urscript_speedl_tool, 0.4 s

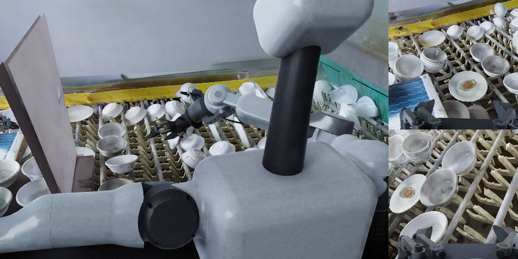R -135 674 1200, -72 63 29, 63 43 64, 89. L -534 489 945, 19 60 78, 97 1 -24, 89. Camera 783, 0 47 88, 100 0 0

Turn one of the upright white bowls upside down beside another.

speedl(in_tool([-0.038, -0.068, 0.032, -0.01, -0.09, -0.02]), a=5) # right
rq_move(0) # right
speedl(in_tool([0.000, 0.000, 0.000, 0.00, 0.00, 0.00]), a=5) # left
rq_move(2) # left
